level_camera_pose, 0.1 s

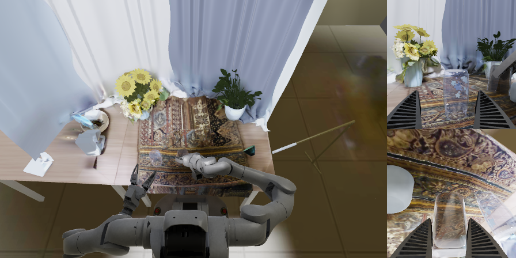R -68 1259 613, -42 73 53, -89 -23 -40, 69. L -278 1280 544, 31 -4 95, 95 1 -31, 109. Camera 1365, 0 84 54, 100 0 0
R483815403458573553411477460069 L431820386531496595595501469109

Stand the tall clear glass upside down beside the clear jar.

R480817404462576552413488453029 L431820386531496595595501469110
